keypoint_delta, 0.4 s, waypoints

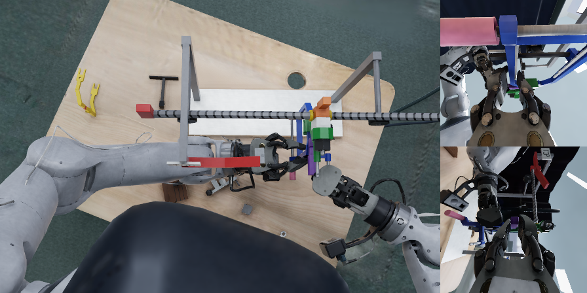R 186 826 73, -86 3 51, -5 -100 -2, 15. L 178 886 128, 96 -28 2, -2 0 100, 14. Camera 1092, 0 99 16, 100 0 0

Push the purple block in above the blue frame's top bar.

R500496509499490498500521499 L500500500500500486500500515
